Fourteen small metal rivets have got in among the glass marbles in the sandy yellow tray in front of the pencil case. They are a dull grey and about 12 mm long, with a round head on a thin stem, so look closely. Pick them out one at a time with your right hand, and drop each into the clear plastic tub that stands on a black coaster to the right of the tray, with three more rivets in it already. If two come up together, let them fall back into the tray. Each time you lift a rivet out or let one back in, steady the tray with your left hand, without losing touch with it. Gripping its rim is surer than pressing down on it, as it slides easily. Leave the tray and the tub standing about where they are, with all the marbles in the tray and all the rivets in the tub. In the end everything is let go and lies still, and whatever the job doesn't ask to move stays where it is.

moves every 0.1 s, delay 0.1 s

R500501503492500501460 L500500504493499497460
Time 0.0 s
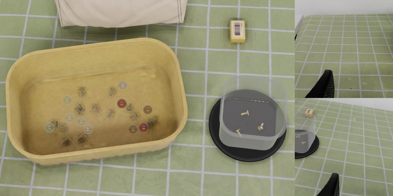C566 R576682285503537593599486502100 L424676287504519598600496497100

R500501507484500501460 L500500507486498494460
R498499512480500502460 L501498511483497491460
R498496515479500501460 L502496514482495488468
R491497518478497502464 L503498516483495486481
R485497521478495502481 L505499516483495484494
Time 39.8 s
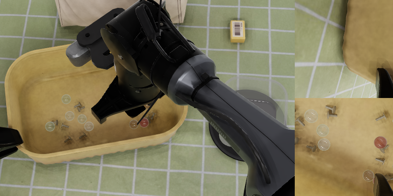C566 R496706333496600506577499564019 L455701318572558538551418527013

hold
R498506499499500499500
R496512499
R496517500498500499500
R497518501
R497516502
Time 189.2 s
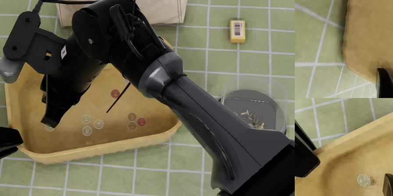C566 R465706334458591499526513596000 L456700318572558538551418527013

R497502499
R498501500
R498500500
hold
hold
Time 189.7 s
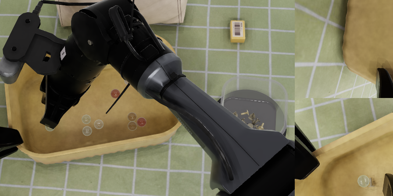C566 R465706334458591499526513596000 L456700318572558538551418527013

hold
hold
hold
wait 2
R495505495
R490511489
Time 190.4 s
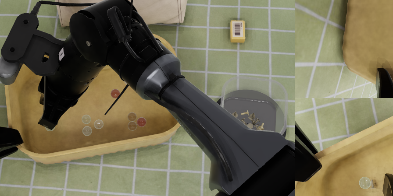C566 R464706334458591499526513596000 L456700318572558538551418527013

R492517491
R496522492
R499520497
R502520500
R504515500
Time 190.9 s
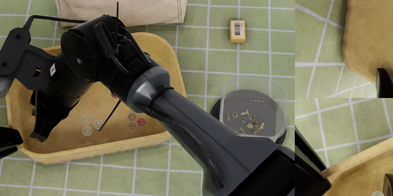C566 R460711331457590500527513595000 L456700318572558538551418527013

R505511499
R509507498
R512504498
R516502497
R518502497
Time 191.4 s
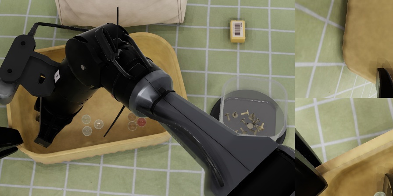C566 R462714331457590499527514595000 L456700318572558538551418527013

R519502498
R519502498
R515502499
R510501500
R507490500500501498500
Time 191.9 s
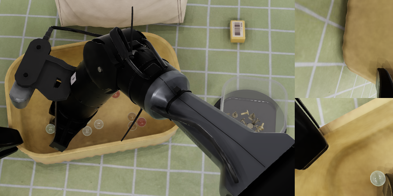C566 R467715329457590499527514595000 L456700318572558538551418527013

R507478500499503496500
R509475499499507493520
R510475498500511489520
R513484497500512488512
R514491495500511488500
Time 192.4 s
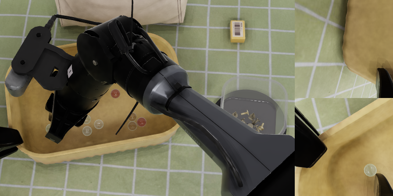C566 R468708330463593503537512592019 L456700318572558538551418527013

R515495495500510490500
R515496497500509491500
R515497498500508491500
R516499496500508491500
R514499497500507492500
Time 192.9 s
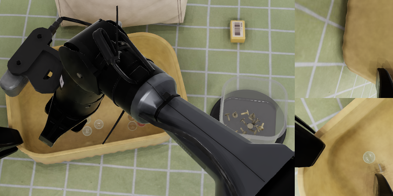C566 R472707328474596506550508586019 L456700318572558538551418527013

R511498498500504494500
R509499498500502495500
R507498498500500497500
R506497499
R505498499
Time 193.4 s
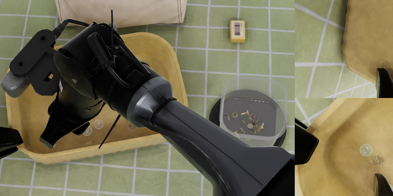C566 R473707328479597507554506584019 L456700318572558538551418527013

R505498499
R505499499
R504500499
R503501499
R502501500
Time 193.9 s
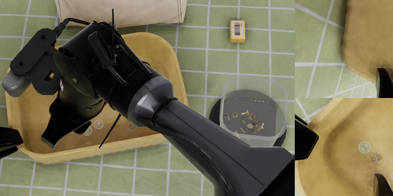C566 R474706327480598508554505584019 L456700318572558538551418527013

hold
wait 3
R495503500
R489506500500499500500
R487508499
R488509499
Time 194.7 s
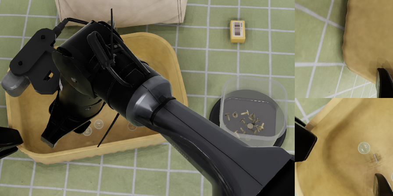C566 R473707328480598507554504584019 L456700318572558538551418527013

R491514498
R494518499
R495520500
R496522502
R497518502500499500495
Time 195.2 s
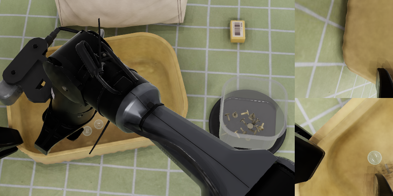C566 R471712327481598507553505585019 L456700318572558538551418527013

R497512501500499500495
R497507501501499501492
R496503501501500501493
R496503501501500501494
R497503500501499501495
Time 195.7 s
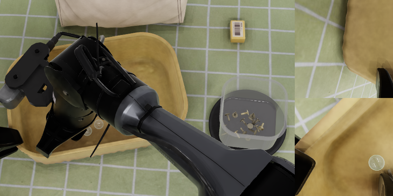C566 R471715327481598506553505585008 L456700318572558538551418527013

R497503501501499501495
R498502500500500500495
R499503499500500500495
R500497499500500500506
R501491500
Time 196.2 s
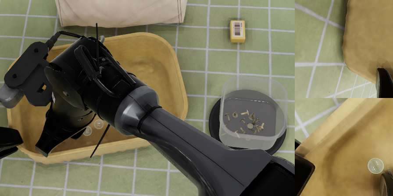C566 R471715328480598508553504585007 L456700318572558538551418527013

R503470499
R505450499501500501500
R518436499502500502500
R531432501503500503500
R528453503502500503500
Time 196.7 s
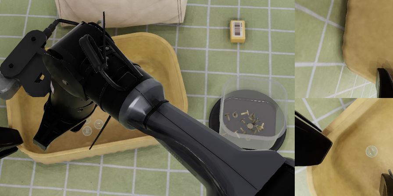C566 R473702327479597508552504585007 L456700318572558538551418527013

R519477503
R509493500
R504498497
R502497497
R502496498
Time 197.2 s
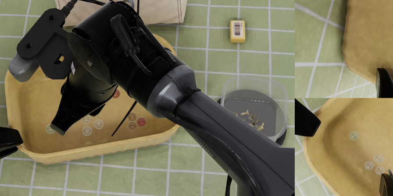C566 R478694328478597510552503585007 L456700318572558538551418527013

R502496498
R502496499
R501497500
hold
hold
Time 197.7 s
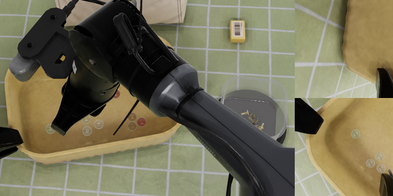C566 R478693328478597509552504585007 L456700318572558538551418527013

hold
R515501501500505498500
R530502502499510497500
R533501504499511498500
R536500508500513498500
R538500509501513498500
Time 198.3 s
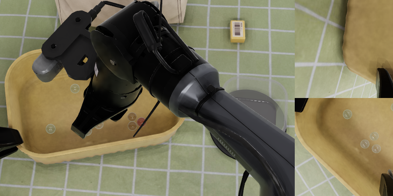C566 R486694326481598507557505582007 L456700318572558538551418527013

R541500508501514498500
R542500508501514498500
R542500508501515497500
R542500508501514497500
R542501508501514497500
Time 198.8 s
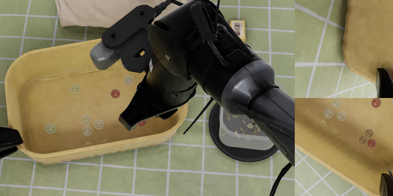C566 R505693326487599508573504568007 L456700318572558538551418527013

R543501508500514497500
R542501508500514497500
R543502508500514497500
R544504507500514496500
R542505506501514496500
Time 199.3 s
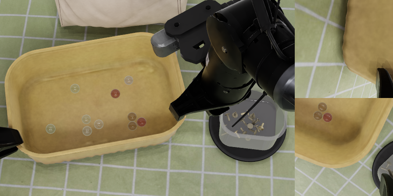C566 R523694327493600507585503553007 L456700318572558538551418527013

R534515506501512497500
R525524507501510497500
R514528507502506498500
R506527506502503499500
R502522505502501499514
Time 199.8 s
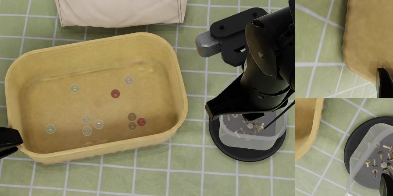C566 R534700327497600506591500541007 L456700318572558538551418527013

R501516505501501499508
R501506505501501499508 L500500500500500500514
R501500504 L500500500500500500509
R501484504 L500500499500500500513
R501469503 L499499499500500500509
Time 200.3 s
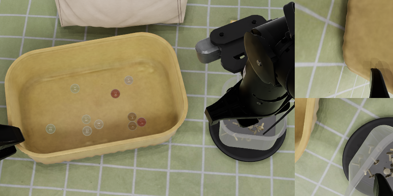C566 R534703328497600507591500540019 L455700318572558538551418527025

R501472503 L499499499500500500505
R510473496502500500526 L499499499500500499509
R520475489503500500526 L499498498500500500508
R522477486503500500513 L498498498
R526484481504500501500 L494493495500498500500
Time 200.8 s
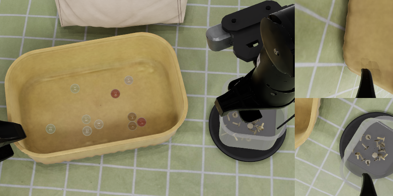C566 R537692326496600509592500540044 L455701318572558538551418527039

R530491477504500501500 L489488492499496501500
R532495476505500501500 L486485490499494502500
R531496479507500502500 L487482490497491503500
R530495479508499503500 L489479491497488504500
R529495480508499503500 L490478492496487504500
